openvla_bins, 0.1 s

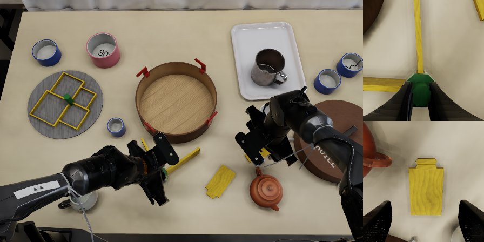R 209 60 819, 2 38 92, -54 -77 33, 67. L -55 130 799, 31 19 93, 50 80 -33, 18. Camera 849, -1 -37 -93

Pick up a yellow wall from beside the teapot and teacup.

128 131 135 128 128 128 174 128 128 128 128 128 128 2
